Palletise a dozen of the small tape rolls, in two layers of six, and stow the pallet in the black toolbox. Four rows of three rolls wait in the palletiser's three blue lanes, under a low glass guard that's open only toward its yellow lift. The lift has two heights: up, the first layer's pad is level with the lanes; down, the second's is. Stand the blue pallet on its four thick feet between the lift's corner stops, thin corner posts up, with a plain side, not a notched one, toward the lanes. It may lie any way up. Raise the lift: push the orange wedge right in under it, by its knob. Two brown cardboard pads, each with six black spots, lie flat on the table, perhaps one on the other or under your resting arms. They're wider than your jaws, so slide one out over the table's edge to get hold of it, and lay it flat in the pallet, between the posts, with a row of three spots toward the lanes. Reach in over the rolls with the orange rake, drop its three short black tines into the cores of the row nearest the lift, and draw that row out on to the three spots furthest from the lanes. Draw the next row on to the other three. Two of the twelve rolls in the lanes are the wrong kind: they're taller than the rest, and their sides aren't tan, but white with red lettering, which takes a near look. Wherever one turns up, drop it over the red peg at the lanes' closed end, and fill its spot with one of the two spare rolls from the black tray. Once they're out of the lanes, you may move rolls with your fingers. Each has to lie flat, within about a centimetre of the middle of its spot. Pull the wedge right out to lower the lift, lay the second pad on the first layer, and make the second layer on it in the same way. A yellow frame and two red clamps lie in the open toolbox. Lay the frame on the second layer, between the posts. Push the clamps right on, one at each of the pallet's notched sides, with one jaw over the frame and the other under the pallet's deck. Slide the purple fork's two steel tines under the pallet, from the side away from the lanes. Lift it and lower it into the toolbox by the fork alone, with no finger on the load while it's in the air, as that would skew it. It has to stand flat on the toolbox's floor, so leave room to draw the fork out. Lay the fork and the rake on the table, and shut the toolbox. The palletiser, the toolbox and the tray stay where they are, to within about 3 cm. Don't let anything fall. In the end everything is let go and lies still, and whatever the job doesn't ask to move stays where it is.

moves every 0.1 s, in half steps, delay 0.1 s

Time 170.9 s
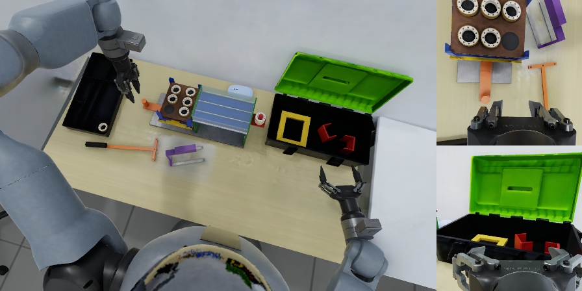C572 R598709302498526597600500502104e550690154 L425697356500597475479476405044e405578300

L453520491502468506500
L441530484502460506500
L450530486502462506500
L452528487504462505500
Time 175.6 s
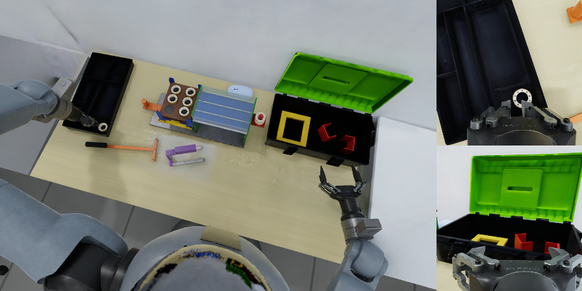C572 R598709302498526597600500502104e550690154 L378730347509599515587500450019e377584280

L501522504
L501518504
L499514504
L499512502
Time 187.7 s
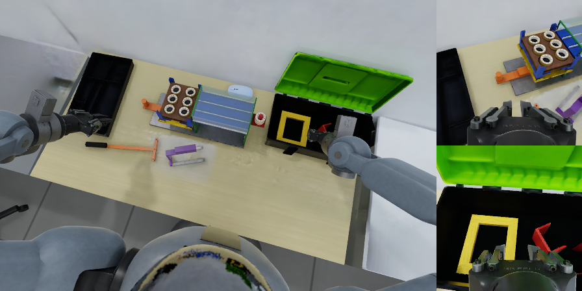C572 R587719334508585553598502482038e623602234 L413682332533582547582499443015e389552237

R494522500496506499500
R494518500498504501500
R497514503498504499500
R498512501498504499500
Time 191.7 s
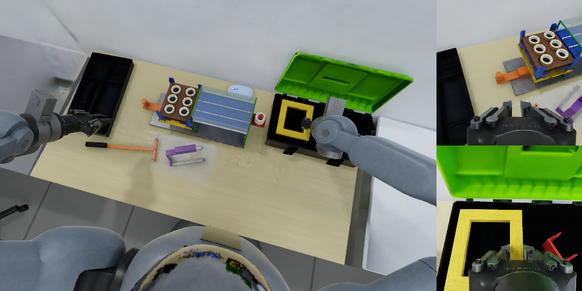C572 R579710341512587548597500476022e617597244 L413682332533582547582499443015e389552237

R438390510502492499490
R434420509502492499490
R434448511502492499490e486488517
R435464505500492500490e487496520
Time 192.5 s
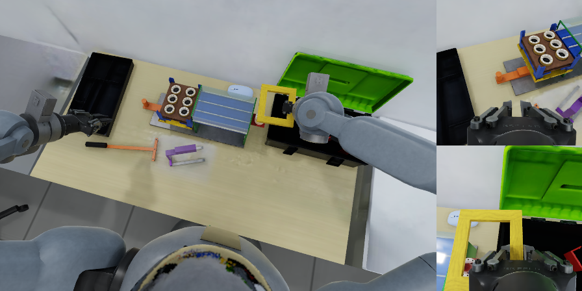C572 R556688344508587549599500484022e611588249 L413682332533582547582499443015e389552237

R451496504e489516526
R452498506500494500490e492524528
R440504508501494502490
R428502509500492500490
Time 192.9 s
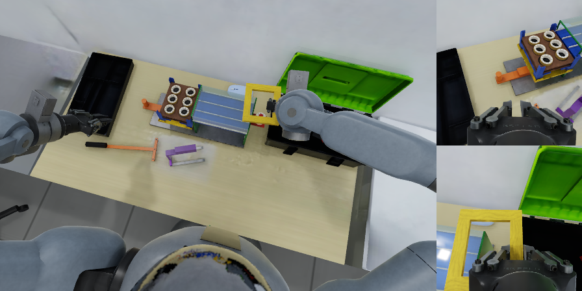C572 R544687346506587550599500488022e607590256 L413682332533582547582499443015e389552237

R452500506
R450496507500496500490e484522530
R440496509500494500490e479530535
R425498508501490502490
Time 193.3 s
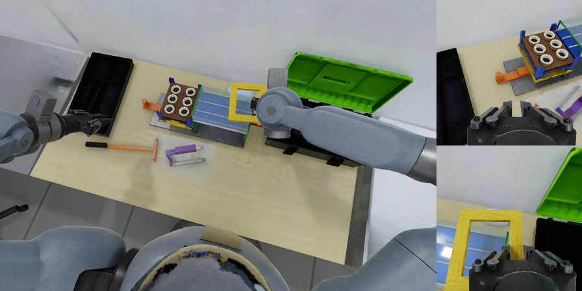C572 R530687347503587550600500493022e600592264 L413682332533582547582499443015e389552237

R450496507
R452498506500496500490
R446502508500496500490e473530535
R443502506500494500490e477540534
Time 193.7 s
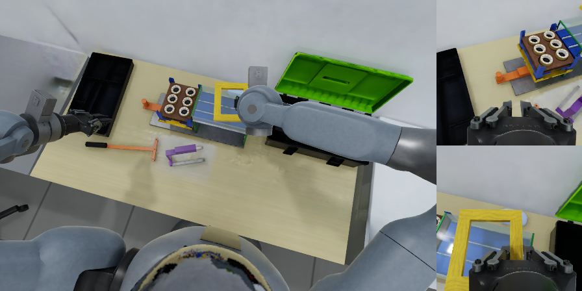C572 R520686348502587550600500497022e595594270 L413682332533582547582499443015e389552237

R454504505
R472500504
R490510503
R501520502e508538506
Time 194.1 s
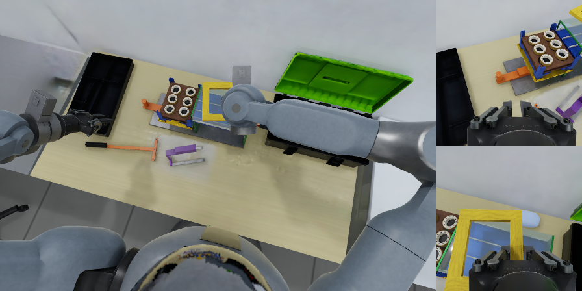C572 R512687349500587550600500500022e591599275 L413682332533582547582499443015e389552237

R500524500e510544505
R499522498
R500514500
R500514500
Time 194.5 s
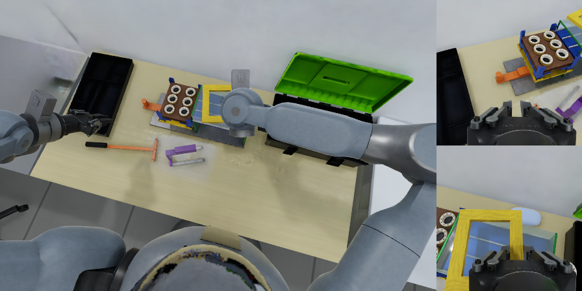C572 R511691349500587550600500499022e591605276 L413682332533582547582499443015e389552237

R500516500
R502516499e504522501
R502508499e506522500
R502504499
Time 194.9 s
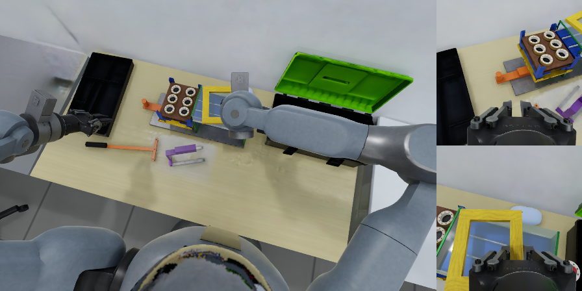C572 R511694349500587550600500499022e591607277 L413682332533582547582499443015e389552237

hold
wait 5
R500500500500498500517
R500500500500498500517
R499500498500500500514
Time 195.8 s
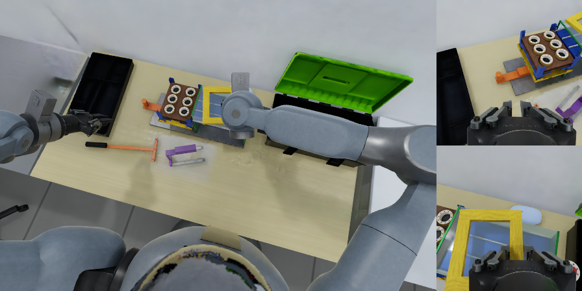C572 R512694350500587550600500500028e592609277 L413682332533582547582499443015e389552237

R498500499500500500505
hold
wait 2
R498468480
R497438461502496499500
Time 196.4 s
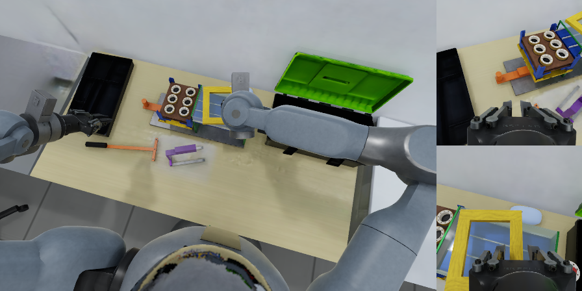C572 R512694349500587549600500500038e593608276 L413682332533582547582499443015e389552237

R487442464510480499500
R484472467516468497500
R488492468513464500500
R487496470509462503500
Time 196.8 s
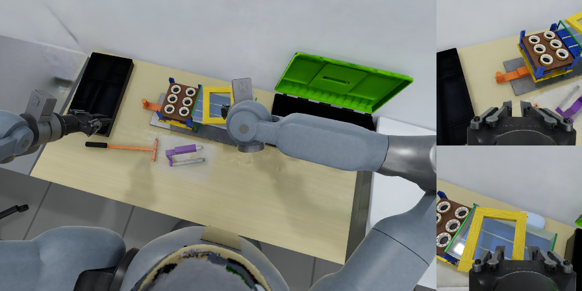C572 R509684342490582556598499519038e600605269 L413682332533582547582499443015e389552237

R497496482507462508500
R502500485503462511500
R510506491505466509500e544494445
R505510490506464507500e531484455
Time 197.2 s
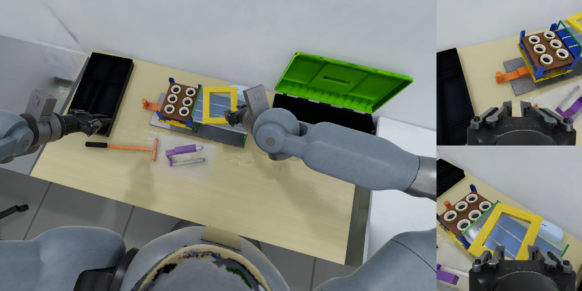C572 R508683340471578555590504543038e609607260 L413682332533582547582499443015e389552237

R505508490506464500500
R508506493508466498500
R503504495510464497500
R505508494507464496500e498460488
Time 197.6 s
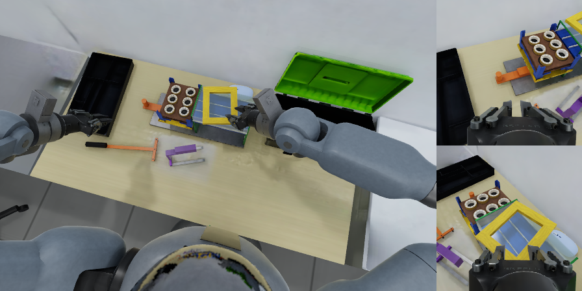C572 R507684338455574549574501567038e614604253 L413682332533582547582499443015e389552237

R504508493505464496500e489448497
R506502500508464493500
R504504501507466494500
R502502499503464495500
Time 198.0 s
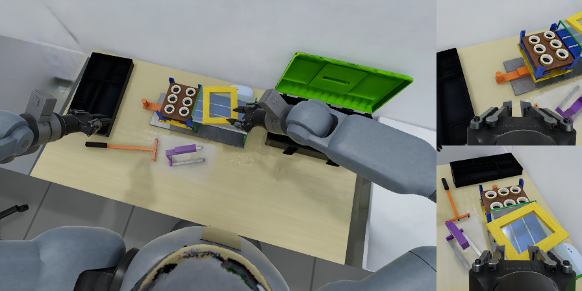C572 R507686336444574538553495585038e613598252 L413682332533582547582499443015e389552237

R504500499501464496500e478472517
R507498504501464496500e475474522
R508498506498464494500
R509496508495464497500
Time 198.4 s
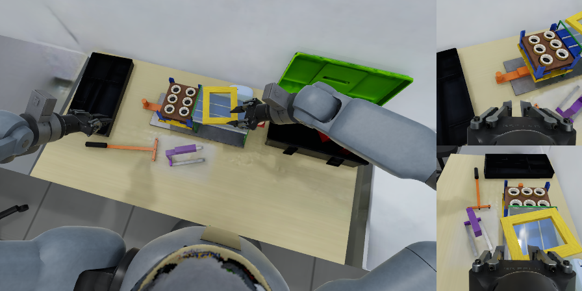C572 R506686333437575521526495596038e609595256 L413682332533582547582499443015e389552237

R509492510493464498500
R512496511491466498500
R508498512496482499500
R508502512
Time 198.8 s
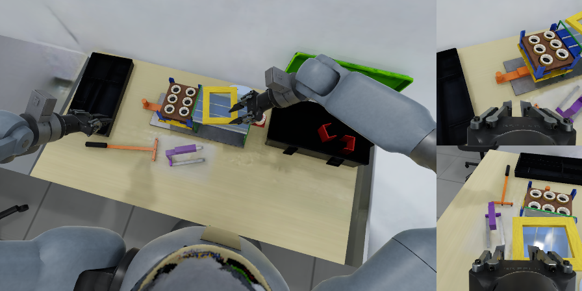C572 R507685333435576500500500600038e603594263 L413682332533582547582499443015e389552237

hold
hold
hold
R491512498
R479524498
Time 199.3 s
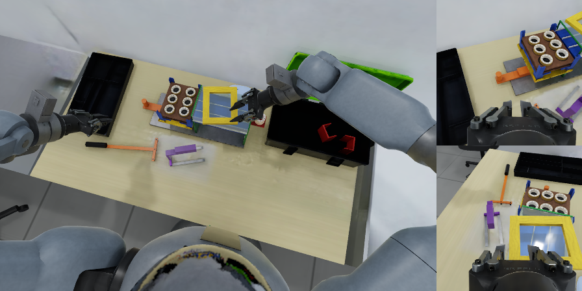C572 R507685335435576500500499600038e602594264 L413682332533582547582499443015e389552237

R474530495
R477526494
R482522497
R485518498
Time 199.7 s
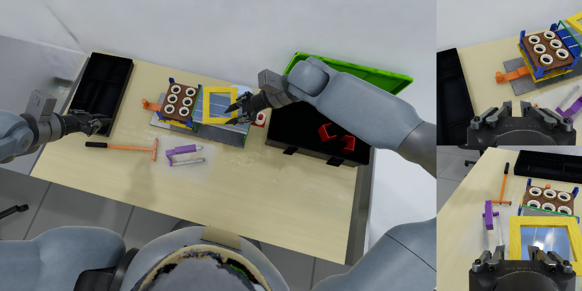C572 R503690334435576500500499600038e600596267 L413682332533582547582499443015e389552237

R487514498
R489512499
R490512501
R489512499
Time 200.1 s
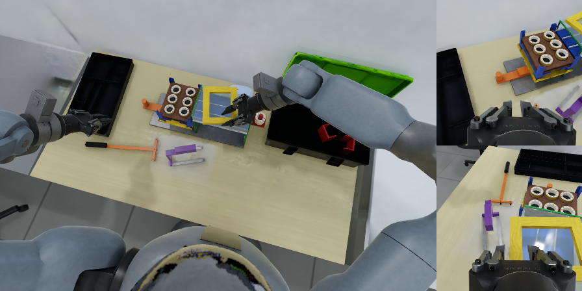C572 R500693334435576500500500600038e599598268 L413682332533582547582499443015e389552237

R490510501
R494506502
hold
hold
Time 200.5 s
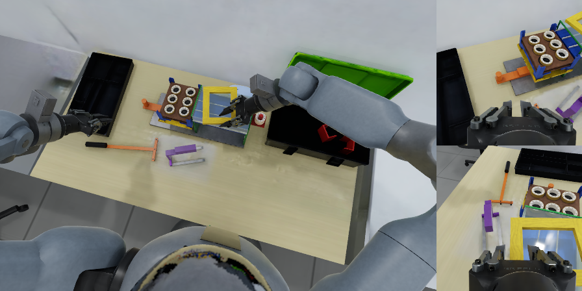C572 R499694334435576500500500600038e598599270 L413682332533582547582499443015e389552237

hold
R500502500499500498463
R500502500499500498463
R501502498500500500474
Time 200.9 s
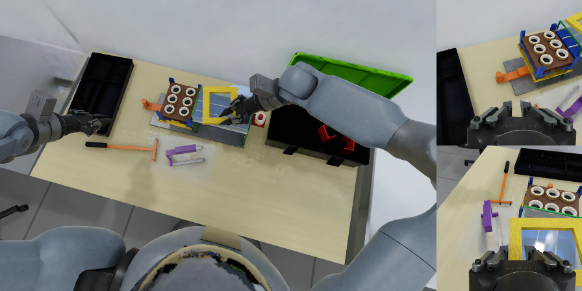C572 R499694335436576500500500600024e598599270 L413682332533582547582499443015e389552237

R501502498500500500479
R501502498500500500479
R501502498500500500479
R501478498
R499456498
R470430517501500502490
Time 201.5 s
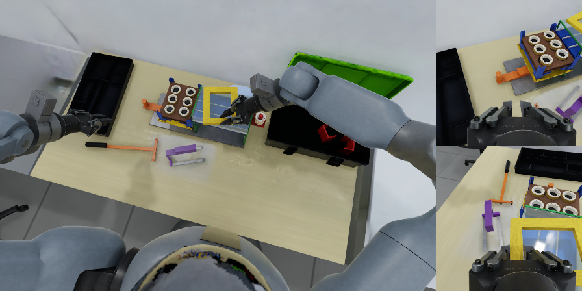C572 R499693334436577500500500600022e597598270 L413682332533582547582499443015e389552237

R440416530499498504490
R433432535
R440450537
R442462530
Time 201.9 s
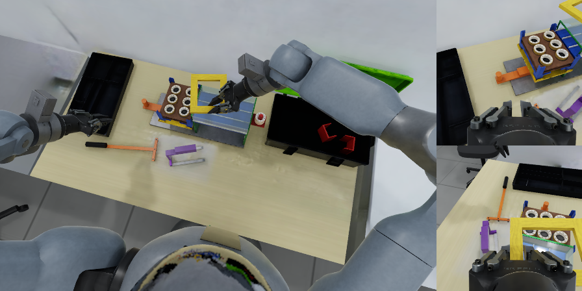C572 R488680339434575498499501600022e591594273 L413682332533582547582499443015e389552237

R458468521
R458494521505508503490
R447518526506514507490
R435528513504512507490e488544522
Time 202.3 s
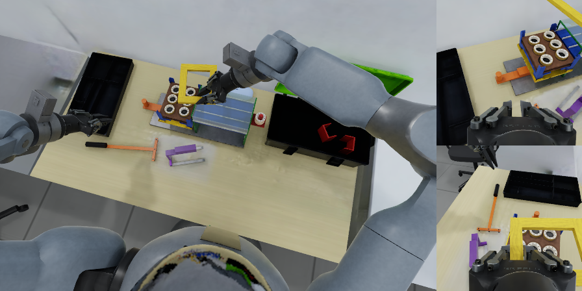C572 R479677345433575504504498600022e585594277 L413682332533582547582499443015e389552237

R435530505499514502490e482538522
R432526497496518499490
R433524493496516495490
R449518490497510497490
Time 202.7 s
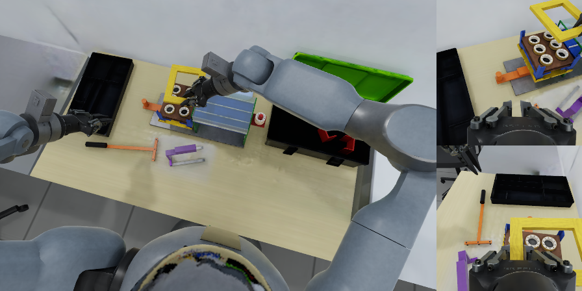C572 R466684347434575512517499599022e581600281 L413682332533582547582499443015e389552237

R469522495499506498490
R487530498499506498490
R488530493498504499490
R489524493
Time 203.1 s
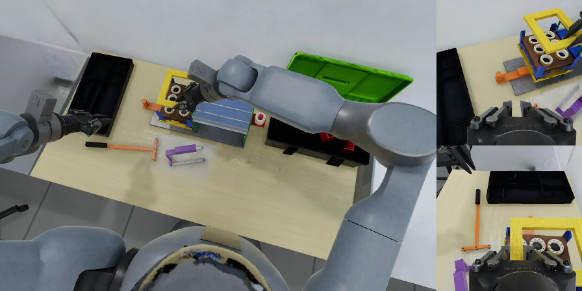C572 R460689346437576515522499598022e577603284 L413682332533582547582499443015e389552237

R491518497499502498490
R494514500500504500490
R493512496
R494512495498502501490e492496502
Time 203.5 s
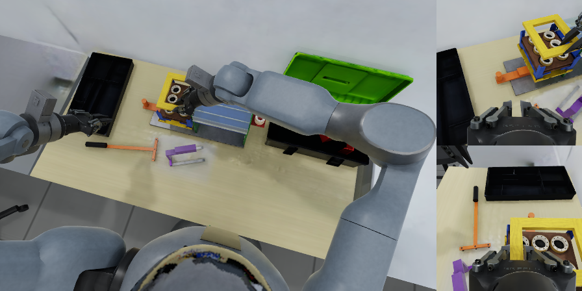C572 R459693346437576516524499597022e576605285 L413682332533582547582499443015e389552237

R493510498e490494503
R496506499
R497500503
hold
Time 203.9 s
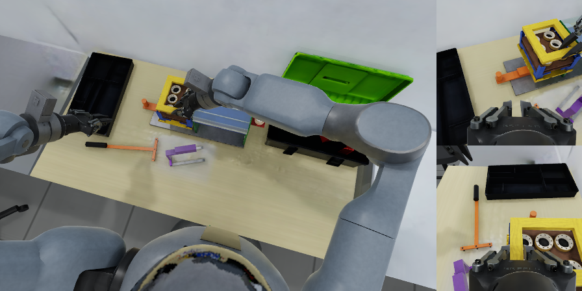C572 R458696345438576516525500597022e575605285 L413682332533582547582499443015e389552237

hold
R499496502
R498496501
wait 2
R499500496494502502490
R498502492489502503490
R499510498492500502490
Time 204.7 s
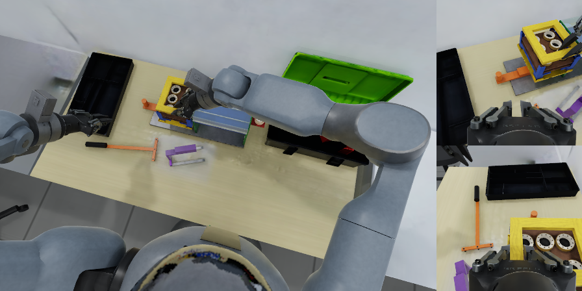C572 R458696344437576514525503597022e575605285 L413682332533582547582499443015e389552237

R501516504
R501512504
R504512505501500498490
R504514507503500497490
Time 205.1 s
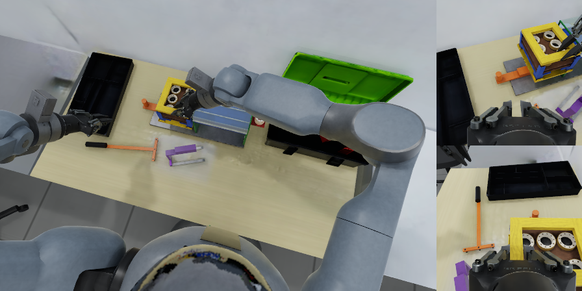C572 R458697345436576513525505597022e574607286 L413682332533582547582499443015e389552237

R505518503503500497490
R504522499503502497490
R505524494503502497490
R505522494503500497490
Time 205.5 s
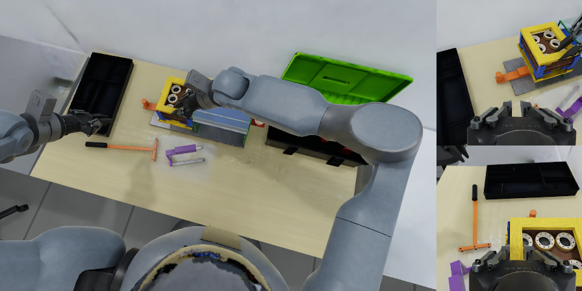C572 R457699346437576516525501597022e574607286 L413682332533582547582499443015e389552237

R507518496
R507518496
R509516495
R509516495
R509516495
R509516495
R509516495
R509516495
R509516495
R509516495
R509516495
R509516495
R509516495
R507506496498500501490
R505496496496498501490
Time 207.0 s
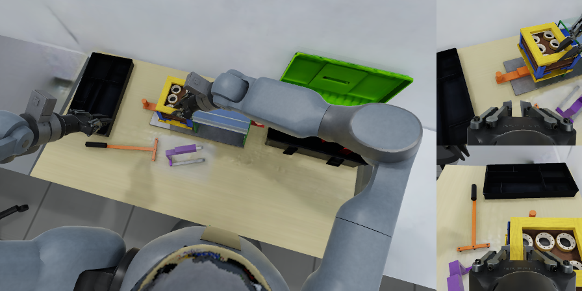C572 R457699346437575517525500597022e574607286 L413682332533582547582499443015e389552237

R510498497
R510498499
R510500499
R508502498
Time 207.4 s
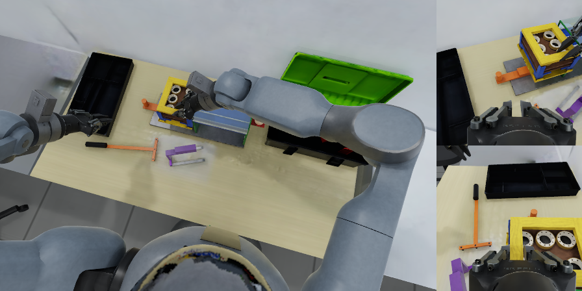C572 R459699345436575515525501597022e575608286 L413682332533582547582499443015e389552237

R504504499499500498490
R500506500499500496490e497504503
R500510500500500494490
R500510500498500494490
